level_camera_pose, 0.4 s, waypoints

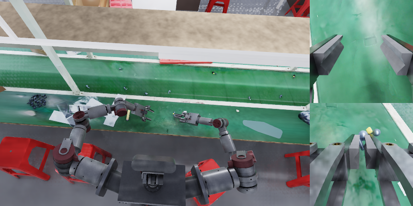R 185 1319 628, -68 59 43, 38 -21 90, 7. L -18 1300 624, 59 80 10, -31 35 -88, 54. Camera 1375, 1 87 49, 100 -1 0
R546830407432559543538479590007 L496825406559580510469535412054

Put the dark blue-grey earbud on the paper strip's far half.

R521828402427552544533471590000 L498826405559580510469534411055
